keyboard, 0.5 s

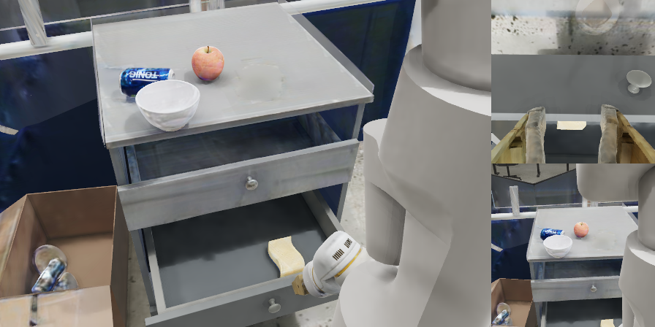R 152 872 593, -12 89 44, -95 2 -30, 56. Camera 514, 0 64 76, 100 0 0

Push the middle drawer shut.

> a3 f27 w5 i1 j1 x1
